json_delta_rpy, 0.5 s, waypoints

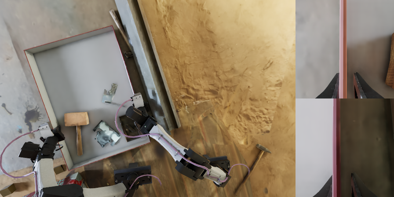R 411 166 33, 51 13 -85, 22 -98 -1, 16. L 301 654 40, 51 10 -85, 23 -97 3, 14. Camera 475 166 904, -6 -7 -100, -9 -99 8

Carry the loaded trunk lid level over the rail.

{"right": {"position": {"x": -1.9, "y": -0.1, "z": -0.7}, "rotation": {"roll": -0.1, "pitch": 0.1, "yaw": -0.3}, "grip": 0.05}, "left": {"position": {"x": -1.0, "y": 3.5, "z": -0.2}, "rotation": {"roll": 1.4, "pitch": -0.1, "yaw": -0.3}, "grip": 0.07}}
